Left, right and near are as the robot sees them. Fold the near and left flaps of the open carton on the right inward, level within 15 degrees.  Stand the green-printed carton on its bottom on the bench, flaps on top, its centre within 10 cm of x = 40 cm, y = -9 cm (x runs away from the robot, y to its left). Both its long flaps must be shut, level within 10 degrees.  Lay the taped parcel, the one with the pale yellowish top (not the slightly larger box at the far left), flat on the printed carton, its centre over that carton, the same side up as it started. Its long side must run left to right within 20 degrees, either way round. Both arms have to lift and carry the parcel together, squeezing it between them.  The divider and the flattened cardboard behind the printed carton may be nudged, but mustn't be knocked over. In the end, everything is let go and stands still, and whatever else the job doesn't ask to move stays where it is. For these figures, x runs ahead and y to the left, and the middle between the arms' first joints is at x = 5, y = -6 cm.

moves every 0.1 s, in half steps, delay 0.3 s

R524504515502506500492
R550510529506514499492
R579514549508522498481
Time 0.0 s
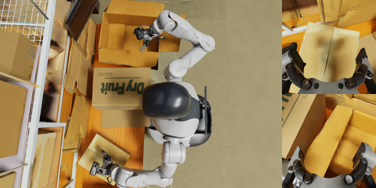C580 R492781384425560471464500593121e607777379 L431807191423559526531499595121e541817164

R598516559509528496485e564492405
R605516564509530496478e563486393
R610520565509532496485
R608520565509532496478
R608518565509530496485e527502412
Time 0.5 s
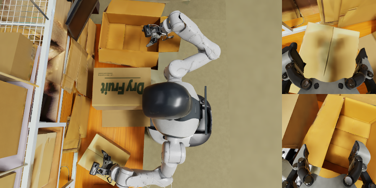C580 R508784393423562486479495598098e616779366 L431807191423559526531499595121e541817164

R607518563510530498478e520498419
R609520563509532496485
R607520561509530496478
R607518561510530498485
R607516561510530498478e500514457
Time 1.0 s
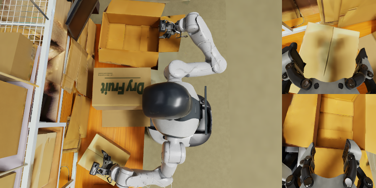C580 R535788409425566512503486599065e624779345 L431807191423559526531499595121e541817164

R607518561510530498485e500510465
R606520559508528498478
R606518559508528498485
R604522558510528498480
R602528556510528498487
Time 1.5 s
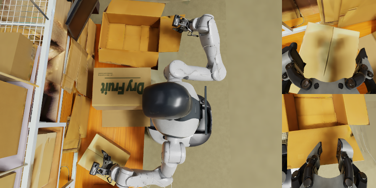C580 R562793425434566536528476593032e624784334 L431807191423559526531499595121e541817164

R587554545508522500489
R574574536506516501500e502492467
R551600517501508504494e515452451
R549622499
R525624492495502497500
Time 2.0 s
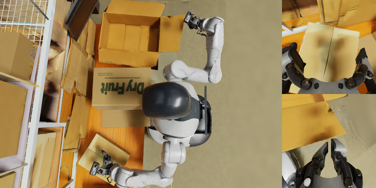C580 R586802439446563555546468583004e622793332 L431807191423559526531499595121e541817164

R494610493
R442558499e495512495
R410518501e509476502
R407470497
R413442498
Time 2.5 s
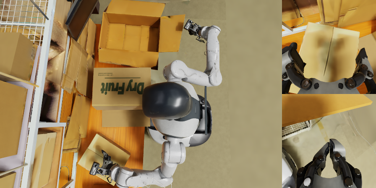C580 R591827441448564557549467581000e622792326 L431807191423559526531499595121e541817164

R422420500
R424410499e517430527
R417418497e512436534
R406432495
R393450490499494496500
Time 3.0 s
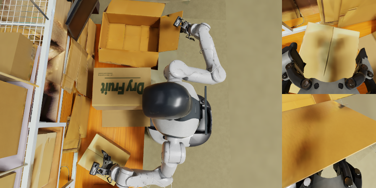C580 R570816441447563557550469581000e625783330 L431807191423559526531499595121e541817164

R384462488497490497500
R379484483488482493500
R380500481483474490500
R387518481480470486500
R393532482478470487500
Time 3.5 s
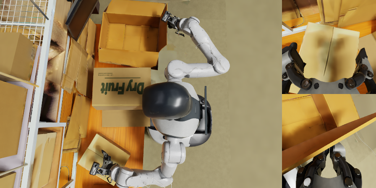C580 R546803440447566553547470583000e625771343 L431807191423559526531499595121e541817164

R408550485483476490500
R421564486488482493500
R437574486493490496500
R448576488495494497500
R456580488
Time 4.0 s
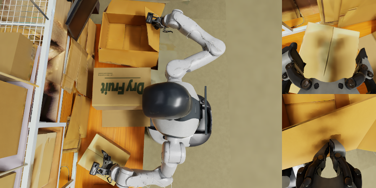C580 R520810436444578530525481595000e617764367 L431807191423559526531499595121e541817164

R458582489
R485514481
R508446471
R519410477
R524410478
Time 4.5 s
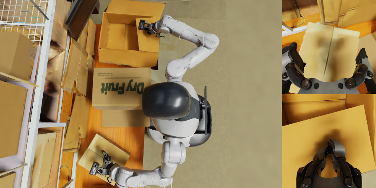C580 R509828433445580526522484596000e611767376 L431807191423559526531499595121e541817164

R514444489
R506480499
hold
hold
hold
